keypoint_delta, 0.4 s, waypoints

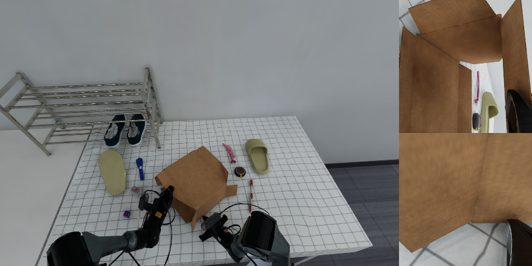R 32 916 302, -53 53 67, 78 -1 62, 0. L -117 779 379, 24 29 93, 28 -94 22, 3. Camera 926, 1 74 67, 100 -1 0

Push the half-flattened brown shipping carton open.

L501501498501506498504497499
